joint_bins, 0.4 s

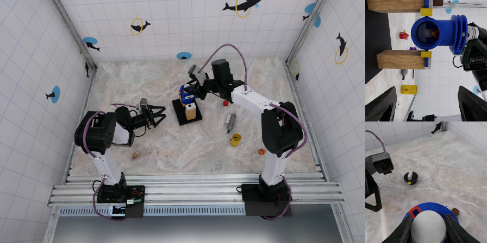R joints 27 107 80 -6 -39 -19, 419 12 200, 32 85 -43, 92 -38 -5, 31. L joints -6 108 27 75 61 -84, 339 128 121, 41 -91 -6, 2 -6 100, 59. Camera -174 2 945, 49 4 -87, 0 -100 -4

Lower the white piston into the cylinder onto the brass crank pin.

128 128 129 128 128 128 66 128 128 128 128 128 128 164
